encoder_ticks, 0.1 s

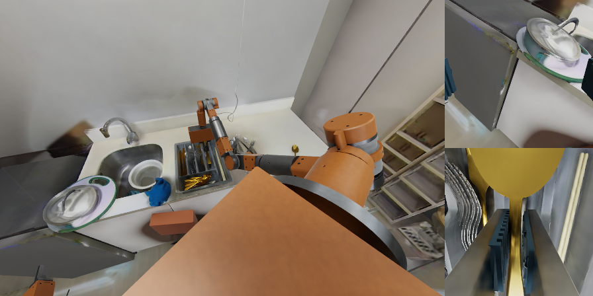R joints 143 -90 -64 -61 -21 109 6, 563 -408 87, 0 0 -100, -50 -87 0, 9. L joints -66 -94 100 -130 15 38 -24, 467 383 147, 93 -1 -36, 9 -96 27, 88. Torso joints 319. Base. Head -45 48. Camera 41 -42 765, 48 -47 -74, -71 -71 -1
3670,1029,1320,1357,1807,3290,2114,9,1299,975,3187,570,2220,2480,1778,88,319,0,0,2048,1536,2593

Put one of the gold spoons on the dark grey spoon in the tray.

3668,1029,1321,1359,1809,3283,2115,0,1299,975,3187,570,2220,2480,1778,88,319,0,0,2048,1538,2593
